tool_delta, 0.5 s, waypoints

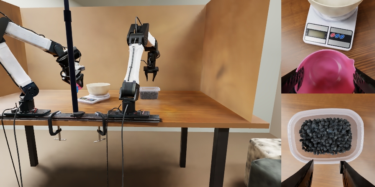R 67 148 1188, -3 96 26, 100 4 -2, 33. L -391 158 1027, 18 84 52, 93 3 -37, 70. Camera 290, 0 20 98, 100 0 0

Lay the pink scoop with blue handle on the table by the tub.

R516505499498497496499 L535574502485505515460
